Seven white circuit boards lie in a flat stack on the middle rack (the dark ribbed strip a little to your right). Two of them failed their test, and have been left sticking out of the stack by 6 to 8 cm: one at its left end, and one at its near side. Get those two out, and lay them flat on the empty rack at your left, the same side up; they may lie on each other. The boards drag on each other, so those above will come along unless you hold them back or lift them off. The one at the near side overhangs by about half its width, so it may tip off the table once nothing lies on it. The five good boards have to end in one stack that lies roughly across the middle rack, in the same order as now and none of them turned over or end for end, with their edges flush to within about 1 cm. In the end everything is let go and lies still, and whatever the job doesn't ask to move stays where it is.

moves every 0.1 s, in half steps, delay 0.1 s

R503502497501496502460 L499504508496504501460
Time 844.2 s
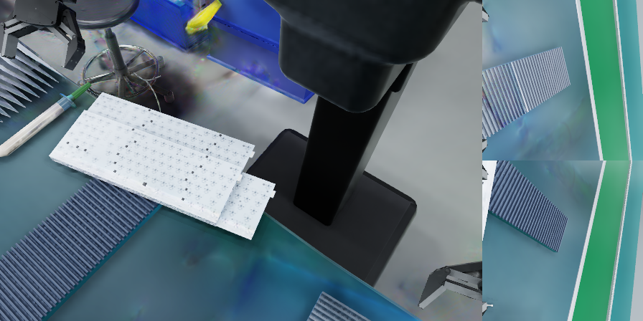C557 R410628378480557420403500524104e500612447 L557630268434558452442501581104e628598370

R507504496503492503460 L499508517490506501460
R516510491508480506464e484470540 L498522544483514501460e529416544
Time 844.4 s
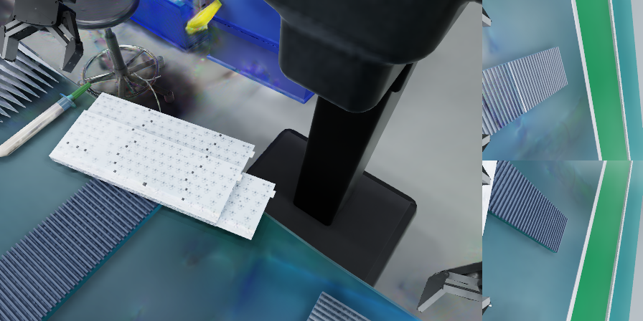C557 R411628378481557420402499522081e499611449 L557630269433556451443504582081e629595372

R522516486513470510483e473460552 L496530564474520504473e536398543
R531524484519460513500 L502548585470526502487
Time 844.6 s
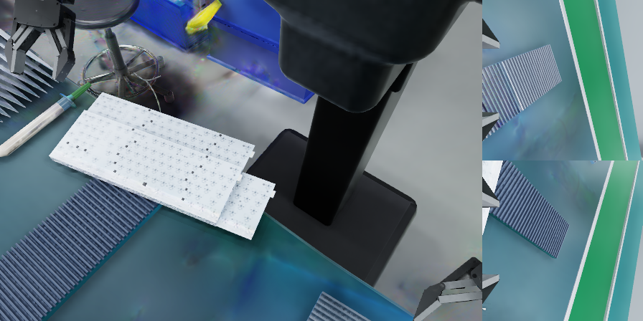C557 R413629376487559421401494511065e497608453 L556631273428549450449513585060e631587377

R538526480520454514500 L498552593466528503494
R540526479520452514500 L498552593463528505500e519466497
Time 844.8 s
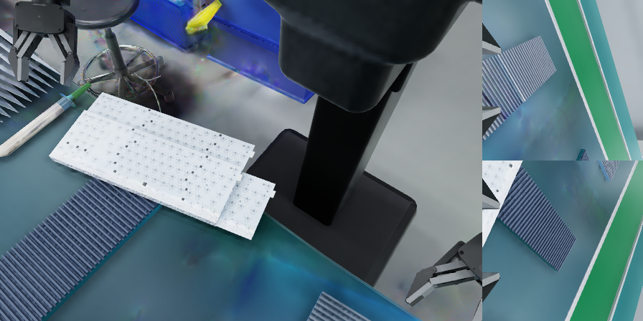C557 R416631374496564424401488495065e493605457 L555635282423541452459525588055e632581379

R540526479520452514500 L497548589463528505500e529484473
R539528478520452514500e441462529 L494548592463532503500
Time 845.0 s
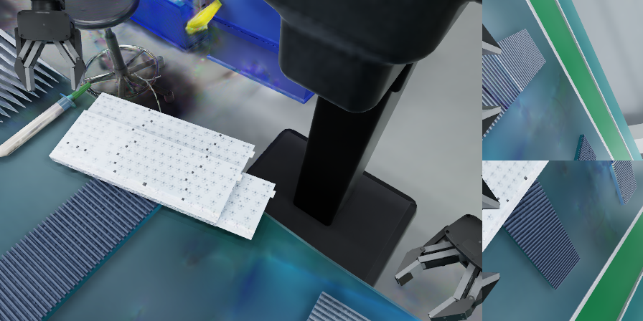C557 R420633372505570428404483477065e488602460 L555639291417532454467538586055e634580379

R539528478519450516500e436462523 L493544587461530504500
R538528480520450517500 L489542580460528505500e506536466
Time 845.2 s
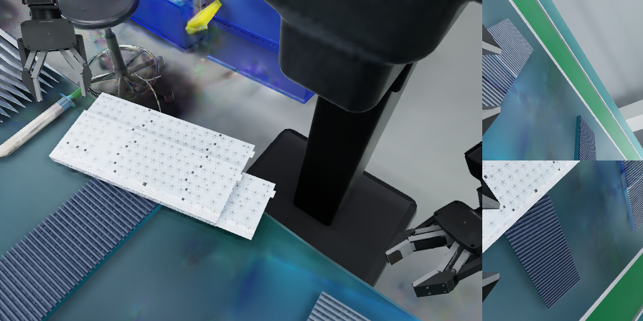C557 R425636369514576437413478455065e480597462 L553644302411522461478553581055e634583376

R538528480521452516500 L488540576460528505500e506538461
R539526478521450516500 L484538577460532505500
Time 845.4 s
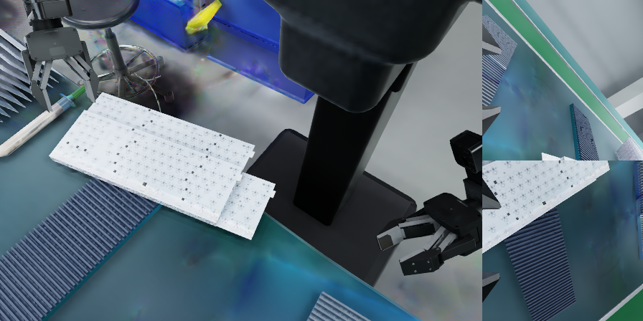C557 R427638367518580443421477443065e475595463 L552647309408517466484562576055e634586374

R539526478519450516500 L480536569458528507500
R537528476519450516500 L477534562457526505500e482544481
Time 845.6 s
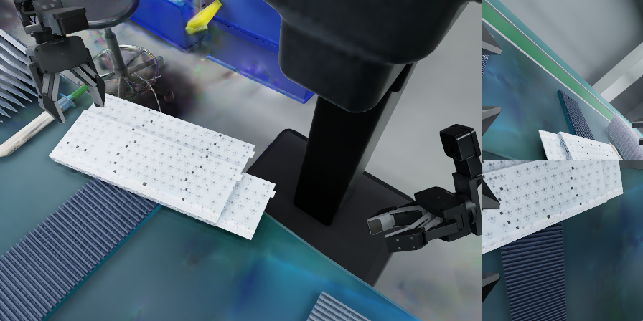C557 R431641365523585452434477428065e467592462 L550651317404511475490573568055e632591372

R537528476520452517500 L474532559457526505500e496530474
R537528476520450517500 L468530564458530507500
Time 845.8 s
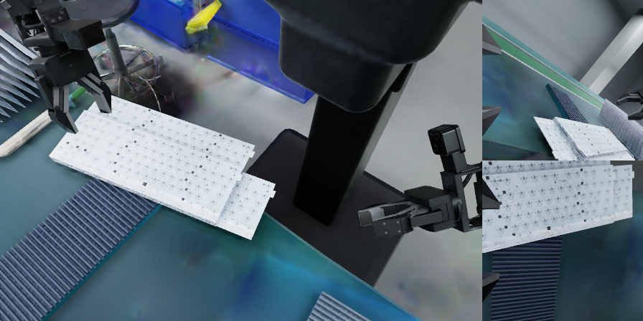C557 R434644363524590463448479417065e459589461 L548655324402506483495583556055e631595370

R537526476519450516500 L461528562458530507500
R535528476519450516500 L456526556458528507500e507518468
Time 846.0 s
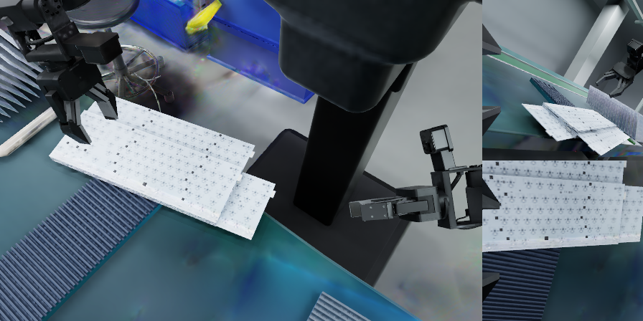C557 R439646360525593473465483408065e449586457 L545658331400503493499590543055e630597368

R533528477520452517500 L454524557458528507500e513514460
R532528478519454516500 L452524561461532507500
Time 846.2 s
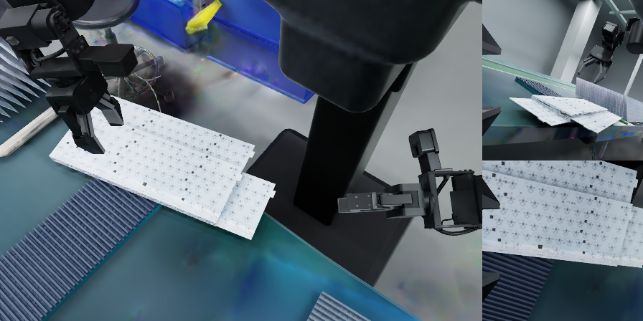C557 R442650358523596484482488402065e440582451 L541661336400501502501596528055e631599365

R530526477517456517500 L449522557461530507500
R522520479514462514500 L453518540468522506500
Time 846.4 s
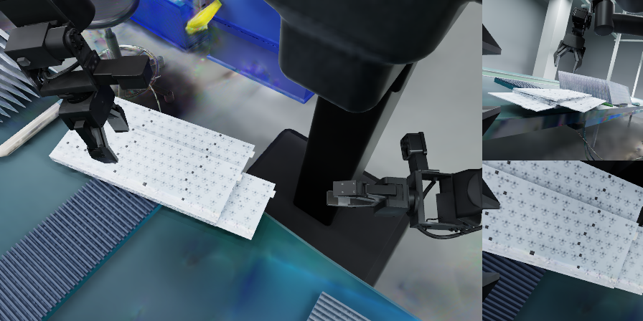C557 R445653357518598494499495400065e435583445 L536664342401500513502599514055e630601363

R522514476508470509500 L460512534475518505500e496518474
R511510482505482506500 L473508521483512504500e502512475
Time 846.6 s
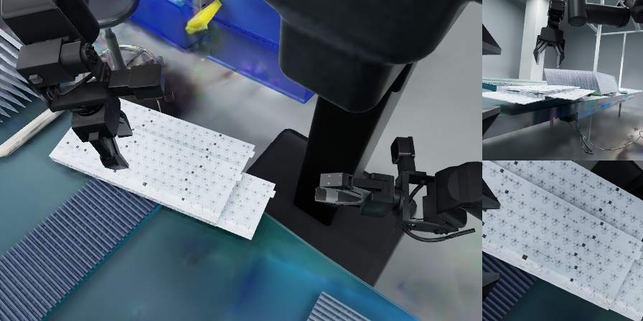C557 R447654355515599500510498401065e434587440 L532666345402500519501600505055e630602361

R509506489503488503500 L485506516488510502500
R502502493 L492504509496504501500
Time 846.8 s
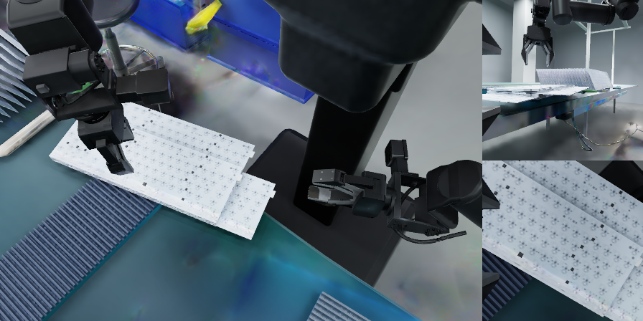C557 R448655354514599502515500401065e434589438 L530666347403500523500600501055e630603359

hold
hold
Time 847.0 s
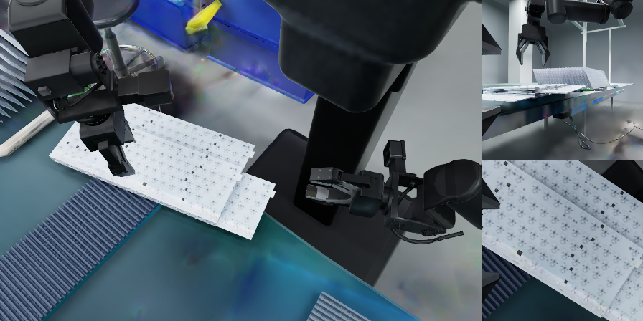C557 R448655353514599502515499401065e434590437 L530667347403500523500600500055e630603359

hold
hold
R502504499500494500500 L493502504500500500467
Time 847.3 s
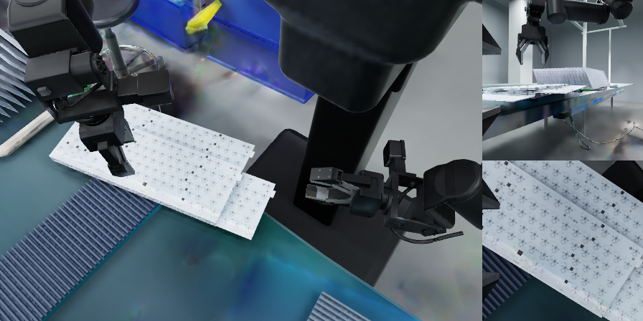C557 R448655353514599502515500401065e434590437 L530667347403500523500600500055e630604359

R502508499500488500500 L485504510500500500467
R500514494500472500500 L467508526500500500477
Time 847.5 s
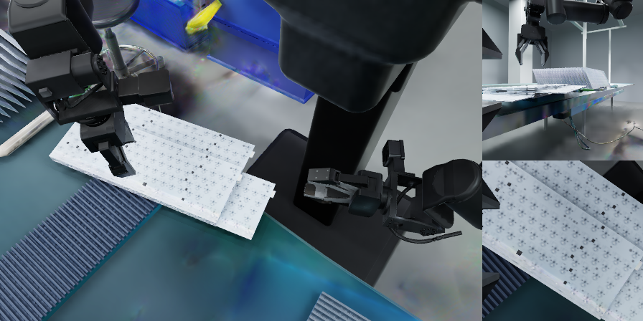C557 R448655353514599502520499402065e434590436 L529667348403500523500600500028e629604359

R501520492501460502500 L453512537500500500494
R501522486500454503500e485510460 L441512548e477520504
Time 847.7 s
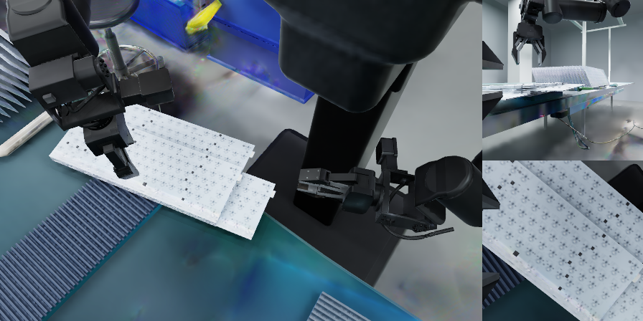C557 R449658353513599505534500406065e433592434 L524668352403500523500600500023e627606361

R503524485498452501500e484506456 L436514552e475522498
R500524484497450503500 L436514557
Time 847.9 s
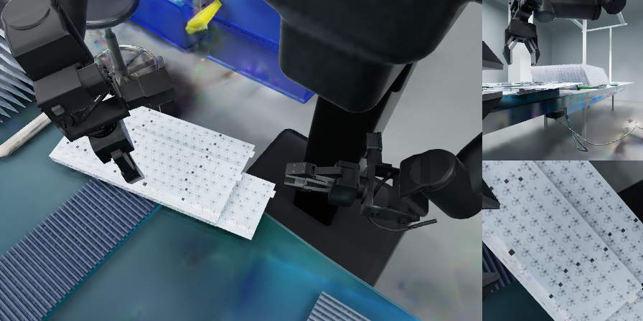C557 R449660352511599507550500414065e432593429 L518670356403500523500600500023e624608362

R501524486498448501500 L433512554
R503524485498448501500 L436508539
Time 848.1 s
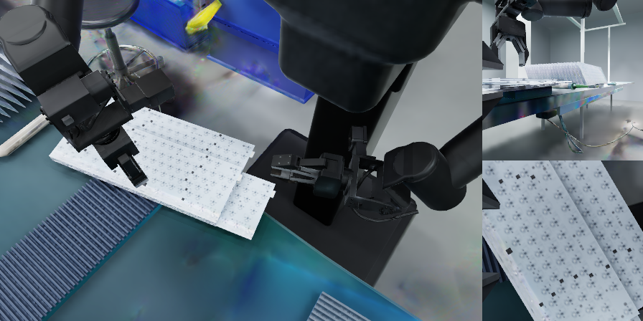C557 R450663351509599508566500425065e431595425 L512671362403500523500600500023e620610363

R500524484498450501500 L441504526e476526484
R501522486498454501500 L446502517e484524472
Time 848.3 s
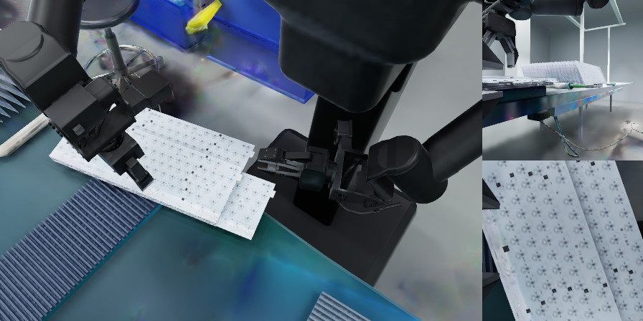C557 R450666349507599509581500442065e431597419 L504672365403500522500600500023e617613362

R501522486498456501500 L452500517
R502524490498468501500e492500462 L456498513
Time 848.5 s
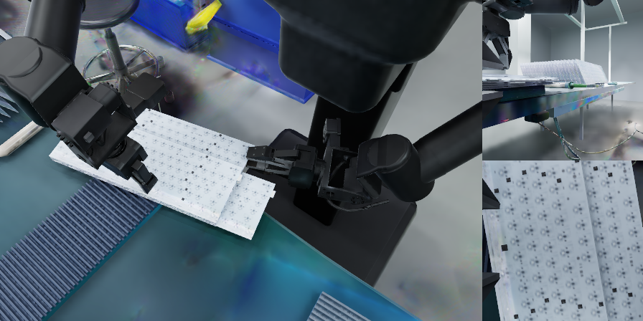C557 R450667348505599509588500452065e430598415 L501672366403500523500600500023e615614361

R502526493500480500500e492496472 L462498508
R499522498500490500500 L477500507e493514477
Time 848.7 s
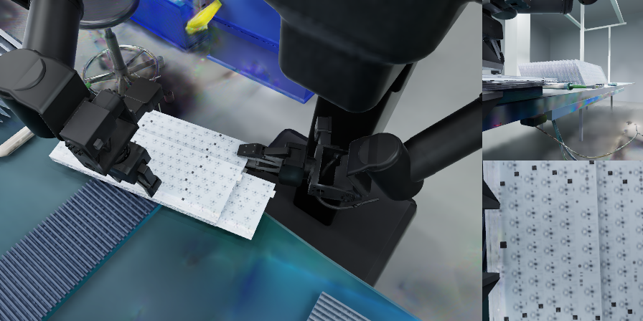C557 R450670348504599510591500459065e430598412 L497672367403500523500600500023e613616361

R500520497 L484500506e500512469
R500512500 L495502507
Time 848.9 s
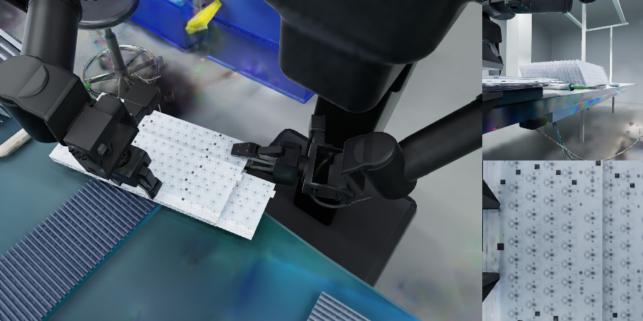C557 R450672347504600509592500460065e430598411 L495672367403500523500600500023e612617359

R501504502 L497500503
hold
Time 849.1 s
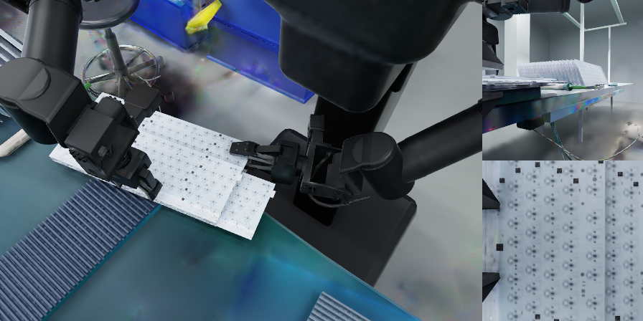C557 R450672347504600509592500461065e430598411 L494672368403500523500600500023e612617358

hold
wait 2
R501504502 L503502500500502500477
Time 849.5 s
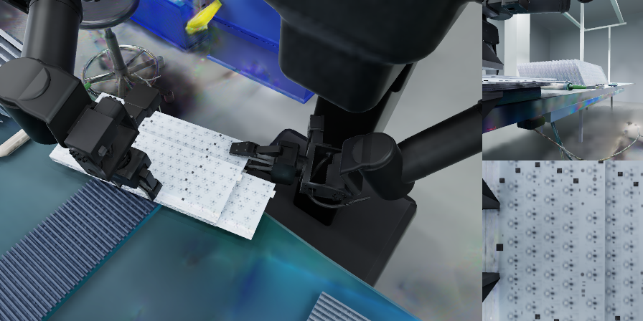C557 R450672347504600509592500460065e430598411 L494672368403500523500600500023e612617357

R501508502 L501500502500502500477
R501508502 L500500500500500500487
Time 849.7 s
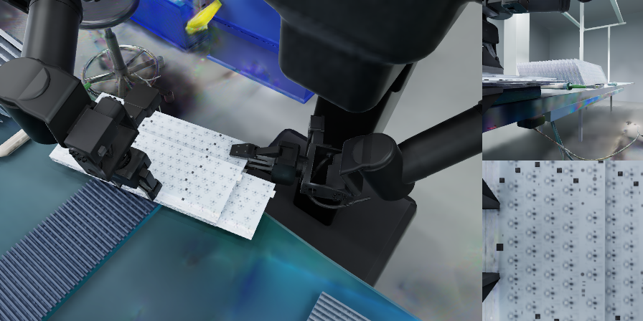C557 R450673347504600509592499460065e430599411 L495672367403500524500600500003e613617357

R501506502 Le502502490
R501506502 Le504502489
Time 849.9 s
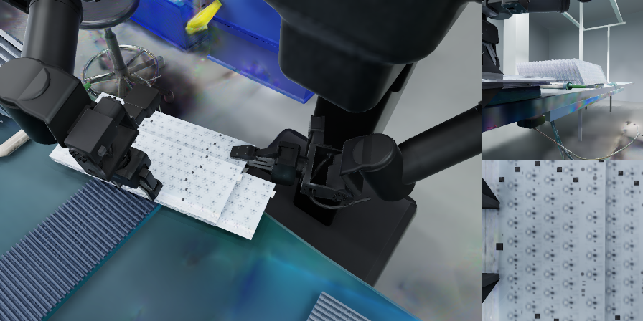C557 R450673347505600509592499461066e430599411 L495672368403500523500600500003e613617357

R501506502
R501506502
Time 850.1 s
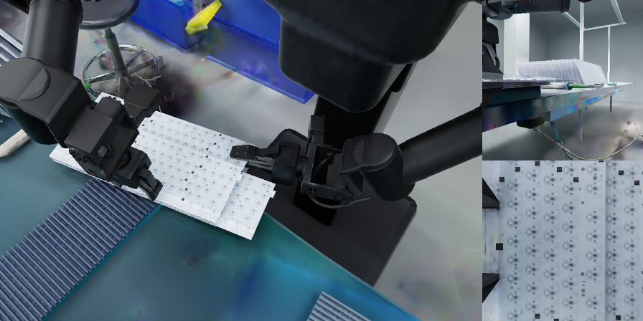C557 R450673347505600509592499461066e430599411 L495672368403500523500600500003e613617356

R501506502
R501506502
R501506502
R501504502 L507500499
R501504502 L516502500
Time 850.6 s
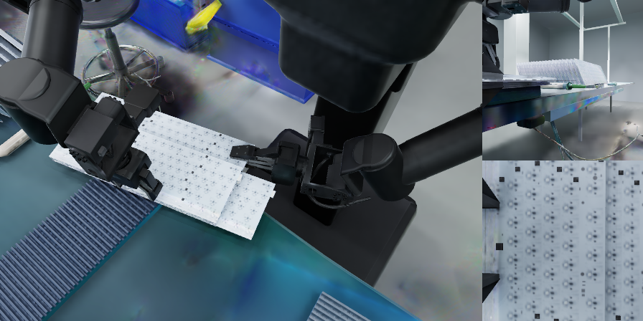C557 R450673347504600509592499461066e430599411 L495672367403500523500600500003e613617356

R501506502 L537502497
R501506502 L554500496e542482478
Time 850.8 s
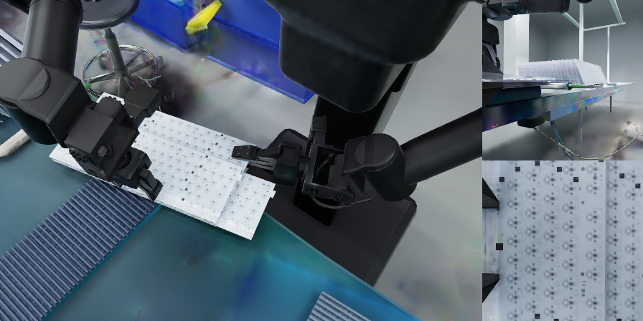C557 R450673347504600509592499461066e430599411 L498672367403500524500600500003e615616355

R501506502 L573500493e552474474
R501504502 L584500497
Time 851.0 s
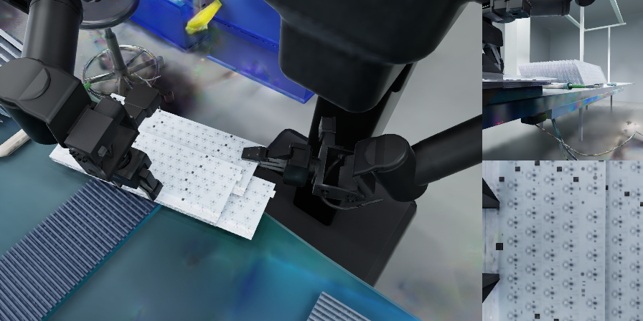C557 R450673347504600509592499461066e430599411 L504672366403500523499600500003e620614353

R501504502 L591502499
R501506502 L593502495
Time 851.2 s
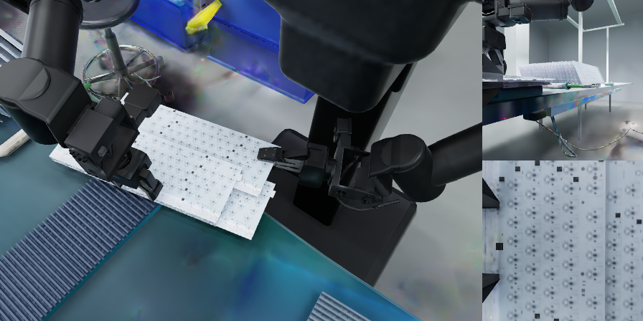C557 R450673347505600509592499461066e430599411 L513672366403500524500600500003e625611351

R501506502 L594500493
R501504502 L594500493
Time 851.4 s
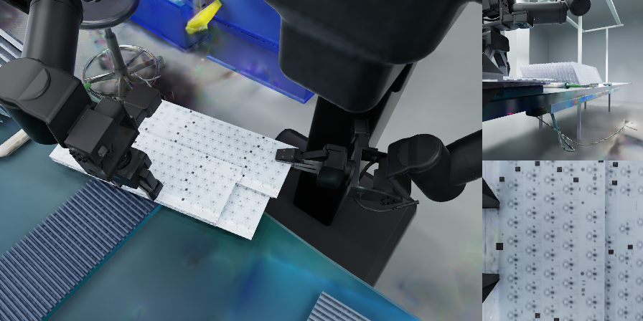C557 R450672347505599509592499461065e430599411 L522672365403500524500600500003e630607350

R498508501 L594500493
R500506500 L594498493
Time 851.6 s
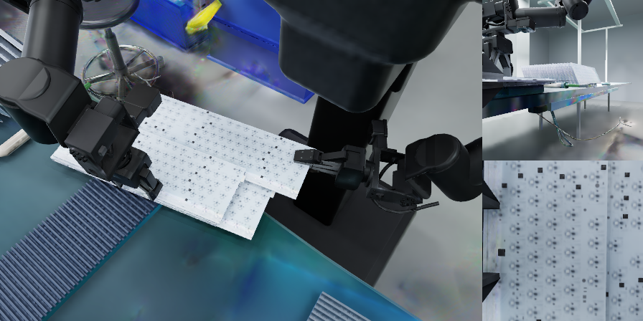C557 R450673347505599509592499461065e430599411 L531672365403500524499600500003e634603348

R500506500 L589498493
R498506501 L583498495
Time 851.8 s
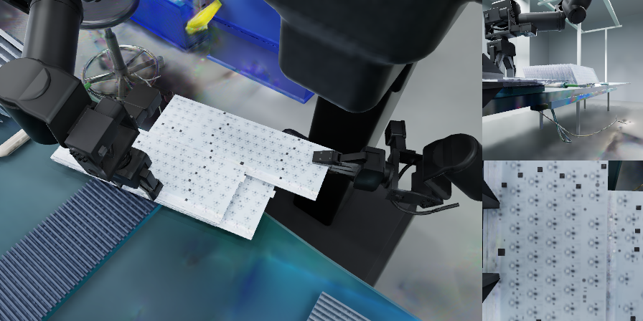C557 R450673347505599509592499461066e430599411 L540672364403500524500600500003e638599347

R498504501 L560498496
R498504501 L538500499
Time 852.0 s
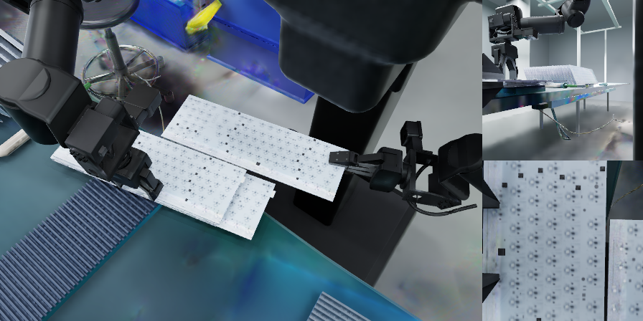C557 R450673347505599509592499461066e430599411 L547672363403500524500600500003e640597346

R498504501 L517498499
R498504501 L507500499
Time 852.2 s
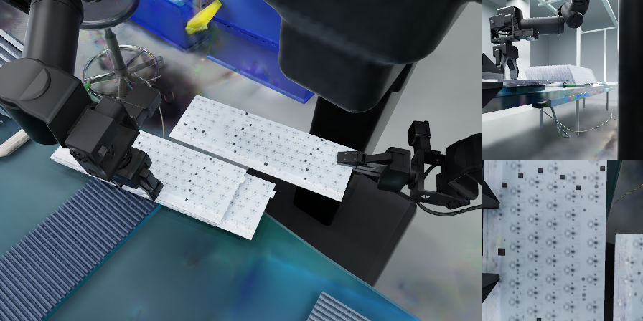C557 R450673347505599509592499461066e430599411 L549672363403500524500600500003e640596345

R498504501
R498504501
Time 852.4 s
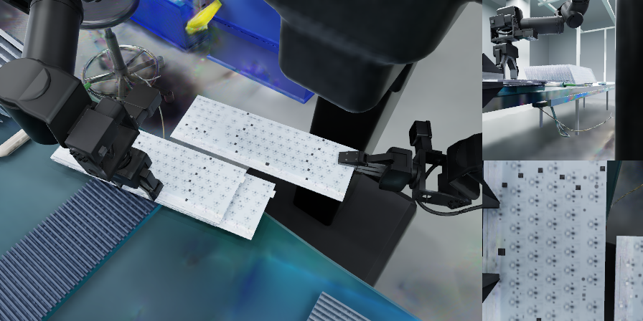C557 R450673347505599509592499461066e430599411 L549672363403500523500600500003e641595345

R498504501
R498504501
R498504501
R498504501
R498504501
R500474500 L513496497
R500444500 L525492495
R512426492497488500500 L551480480500498500498
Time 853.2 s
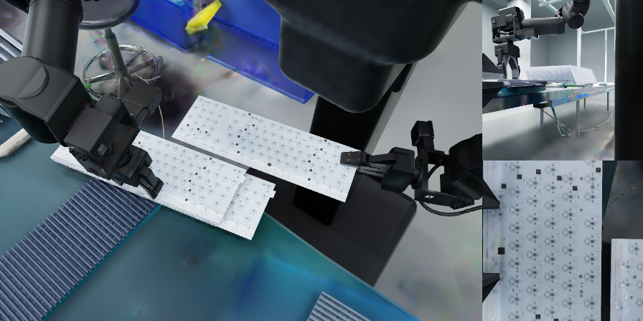C557 R451668348505599510592499460065e429597412 L551671363403500523500600500003e642594344

R524426488496476498500 L571468466500494500498
R537454485493464495500 L561476433499476498498
